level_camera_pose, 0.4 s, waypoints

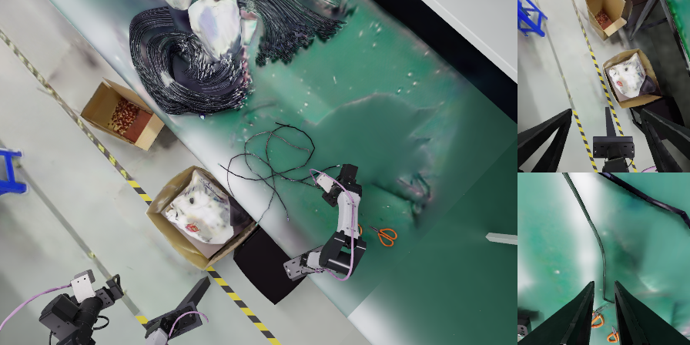R 312 1182 66, 2 100 -1, 70 -1 71, 25. L -508 935 -240, -17 89 41, 92 -1 40, 90. Camera 1235, 0 99 14, 100 0 0
R578795267502600499570499571025 L373734190483589541592499540090

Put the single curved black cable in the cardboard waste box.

R578807267500600499570500572026
